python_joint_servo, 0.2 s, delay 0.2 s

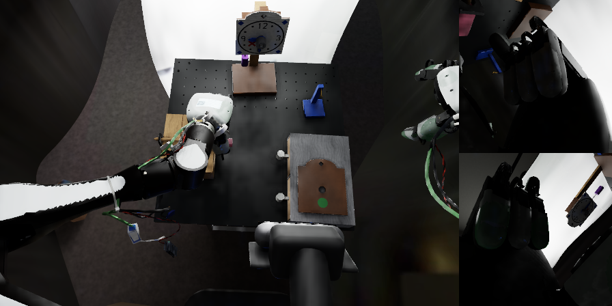R joints -2 -23 40 -86 -24 23, 457 -279 234, 39 53 -76, -92 18 -35, 96, tips 36 132 69, 38 10 82, 23 76 1, 39 72 -12, 53 71 -25. L joints 22 -57 40 85 50 -42, 420 112 100, 1 -60 -80, 100 2 1, 36, tips 33 -103 76, 36 -44 84, 15 -76 10, 30 -76 -4, 44 -76 -15. Camera 114 81 784, 36 2 -93, 6 -100 0
right.servo_j([-0.036, -0.405, 0.694, -1.500, -0.420, 0.401])
right.gripper.move(0.096)
right.move_thumb(0.036, 0.132, 0.069)
right.move_index(0.038, 0.010, 0.082)
right.move_middle(0.023, 0.076, 0.001)
right.move_ring(0.039, 0.072, -0.012)
right.move_little(0.053, 0.071, -0.025)
left.servo_j([0.380, -0.991, 0.701, 1.481, 0.870, -0.741])
left.gripper.move(0.036)
left.move_thumb(0.033, -0.103, 0.076)
left.move_index(0.036, -0.044, 0.084)
left.move_middle(0.015, -0.076, 0.010)
left.move_ring(0.030, -0.076, -0.004)
left.move_little(0.044, -0.076, -0.015)

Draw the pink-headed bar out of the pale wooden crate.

left.servo_j([0.446, -1.024, 0.725, 1.548, 0.874, -0.817])
left.gripper.move(0.033)
left.move_thumb(0.033, -0.104, 0.076)
